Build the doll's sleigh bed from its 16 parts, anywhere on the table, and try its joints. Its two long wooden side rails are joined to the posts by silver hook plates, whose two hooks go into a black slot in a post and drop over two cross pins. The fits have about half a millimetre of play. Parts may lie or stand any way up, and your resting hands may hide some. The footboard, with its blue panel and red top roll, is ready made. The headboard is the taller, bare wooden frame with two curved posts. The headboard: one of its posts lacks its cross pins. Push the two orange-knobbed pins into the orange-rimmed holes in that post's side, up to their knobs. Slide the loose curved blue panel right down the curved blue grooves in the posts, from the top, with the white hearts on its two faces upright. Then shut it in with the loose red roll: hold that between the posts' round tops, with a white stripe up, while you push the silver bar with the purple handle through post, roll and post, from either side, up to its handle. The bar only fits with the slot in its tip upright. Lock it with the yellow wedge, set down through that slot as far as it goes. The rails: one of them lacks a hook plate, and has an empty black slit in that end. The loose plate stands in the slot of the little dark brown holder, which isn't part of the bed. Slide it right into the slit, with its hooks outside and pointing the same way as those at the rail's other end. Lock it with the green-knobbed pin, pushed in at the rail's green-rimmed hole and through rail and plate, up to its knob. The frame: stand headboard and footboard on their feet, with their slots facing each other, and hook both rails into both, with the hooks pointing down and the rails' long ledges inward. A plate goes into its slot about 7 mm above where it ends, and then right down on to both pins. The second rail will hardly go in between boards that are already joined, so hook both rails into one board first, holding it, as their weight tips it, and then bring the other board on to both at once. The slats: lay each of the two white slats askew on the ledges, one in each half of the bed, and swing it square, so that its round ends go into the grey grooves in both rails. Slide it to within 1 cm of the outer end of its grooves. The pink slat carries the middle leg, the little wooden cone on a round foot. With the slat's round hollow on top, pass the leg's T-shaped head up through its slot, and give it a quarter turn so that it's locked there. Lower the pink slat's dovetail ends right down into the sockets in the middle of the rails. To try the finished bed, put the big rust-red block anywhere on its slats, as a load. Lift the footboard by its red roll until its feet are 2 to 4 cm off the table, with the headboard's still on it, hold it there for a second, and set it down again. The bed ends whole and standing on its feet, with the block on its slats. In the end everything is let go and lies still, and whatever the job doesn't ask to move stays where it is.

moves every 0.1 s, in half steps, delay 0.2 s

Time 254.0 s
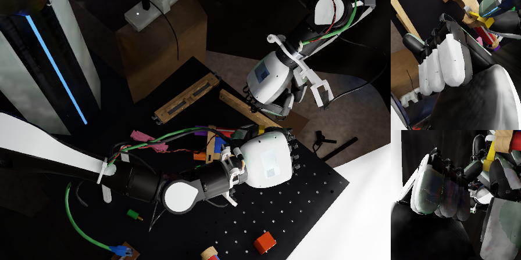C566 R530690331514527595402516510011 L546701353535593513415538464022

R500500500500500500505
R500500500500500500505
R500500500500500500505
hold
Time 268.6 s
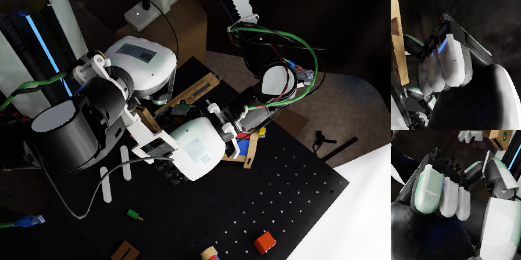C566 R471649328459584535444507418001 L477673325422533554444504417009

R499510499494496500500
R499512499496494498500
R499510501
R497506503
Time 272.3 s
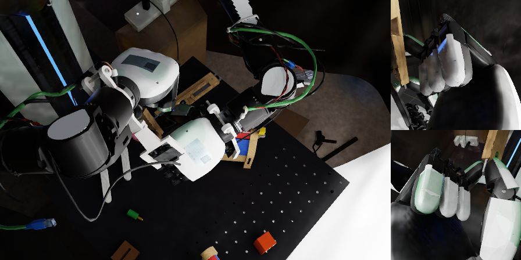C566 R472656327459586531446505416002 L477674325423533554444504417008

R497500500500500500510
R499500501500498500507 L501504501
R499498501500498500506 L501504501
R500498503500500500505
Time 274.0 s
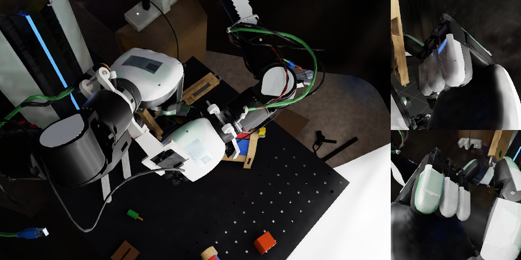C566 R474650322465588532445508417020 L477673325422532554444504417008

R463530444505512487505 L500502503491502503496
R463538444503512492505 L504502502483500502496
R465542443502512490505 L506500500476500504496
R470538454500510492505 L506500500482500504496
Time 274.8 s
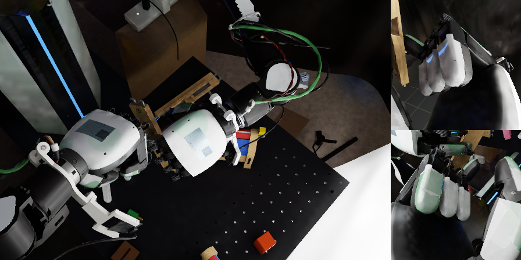C566 R465662303485592536440520422022 L477672323422543546443482420008

R482562464494504503500 L507502499472496502496
R485556470496504504500 L504500502477496502496
R489562474493502507500 L504500502479496504496
R495570483493496507500 L506502497473494504496
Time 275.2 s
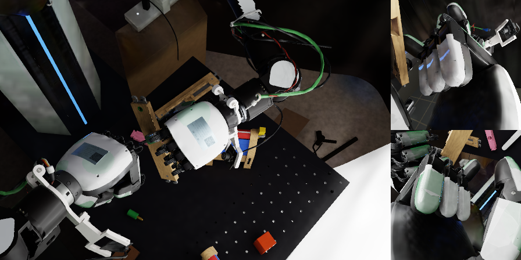C566 R461673297486594532439517423022 L478672322421548537444466424008

R495562489494496508500 L504502499479494504496
R499564493496496510500 L504504502479492504496
R504570496494492508500 L506502497473490504496
R503564497494494508500 L506500500482492504496
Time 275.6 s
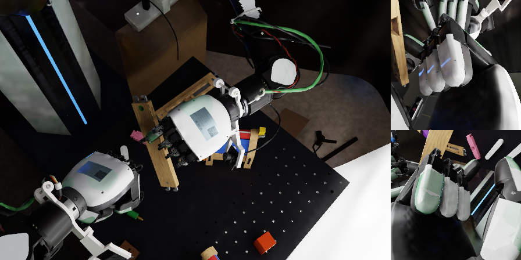C566 R460684294482594528440512421022 L478671321418552525448452429008

R504566502496492510500 L504504502482490504496
R508572506496490507500 L503502497474486502496
R508564506496492507500 L503502500482488504496
R507568510497492508500 L504504502482486504496
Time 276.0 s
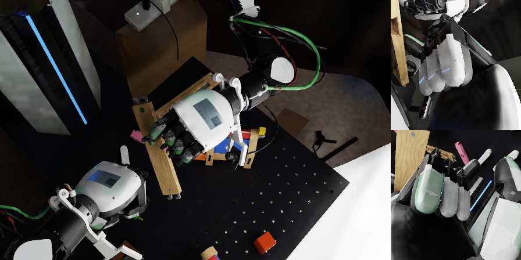C566 R461696293478595523444507418022 L479671319416553510454439435008

R511572512498492507500 L504502496477482505496
R510560510498494507500 L503504500484486504496
R507558513497494506500 L500506500484484504496
R508556514499494501500 L502502496480478505496
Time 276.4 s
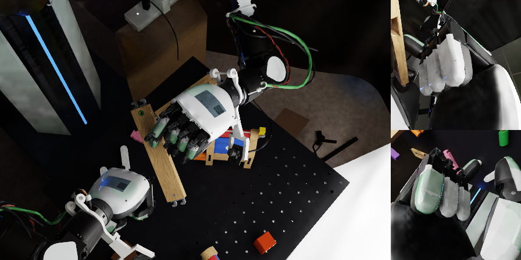C566 R462708294473594519448502415022 L479670318414551493462428441008

R504546510 L500504500487484507496
R498540507 L500508500489482505496
R497534506 L502504493483474505496
R497524503 L497504500491482505496
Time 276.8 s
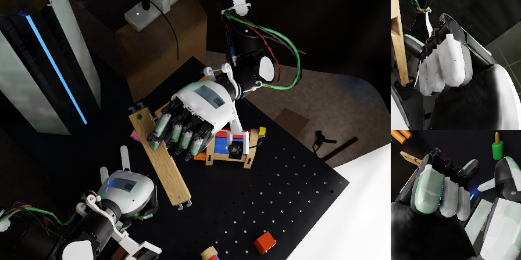C566 R463717296471594517451501413022 L480670316415547475472420446008

R496514501 L493506501493482507496
R501506499 L497504491487470507496
L497504491490466510496
L490508496494470508496
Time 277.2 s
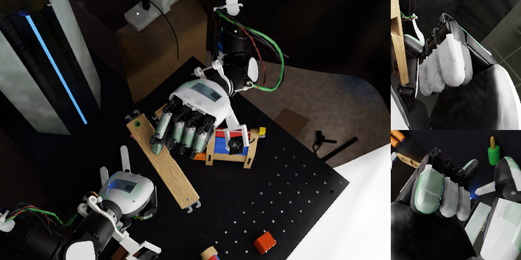C566 R462721297471594518451501413022 L480670314420540456484414451008

L489506500498482507496
L487506498498484507496
L493506493498478507496
L490506496500484506496
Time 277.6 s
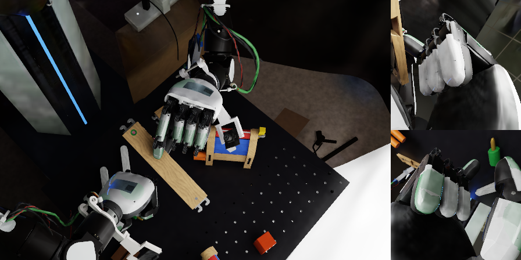C566 R462721297471594517451501413022 L480670312428534440497412453008

L486506500501490504496
L490504498501488504496
L494504500500492503496
L493502501
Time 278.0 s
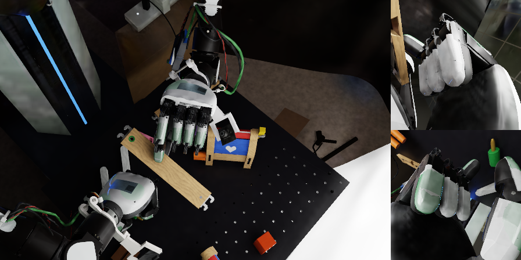C566 R462721296471594517451501413022 L480671310435532431506412454008

hold
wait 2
R496508504500498503500
R494516508
R496518510
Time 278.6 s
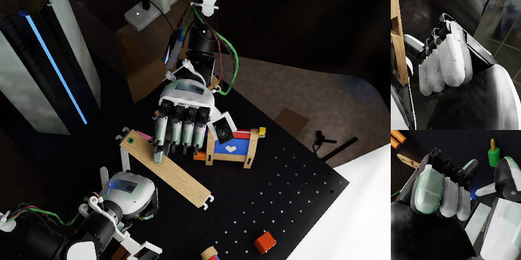C566 R462721296471594517451501413022 L480671310436531430508412454008

R496512507
R497510503501500499496
R497512500
R494512500
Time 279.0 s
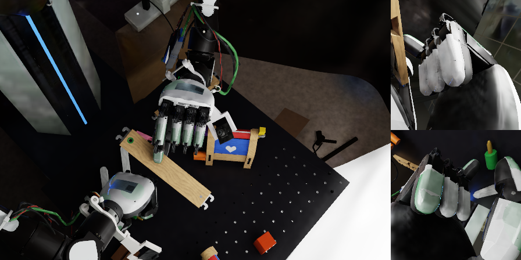C566 R462723297471594517451501413022 L480671310437531429508412454008

R496510498
R500508500
R500508500
R499510501
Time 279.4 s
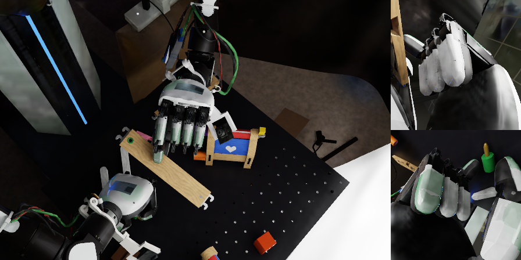C566 R461725297471594518451501413022 L479671310437531429508412454008

R499510501499500501494
R500510503497500503494
R500508503496500501490
R503508503497500500491
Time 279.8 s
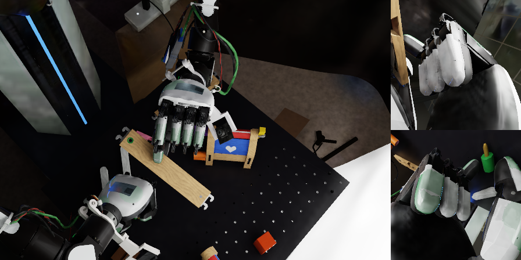C566 R461725297471594519450502413020 L479671310437531429508412454008

R503506506499498499492
R504506507500498500495
R504506507500498500495
R504506507500500500495
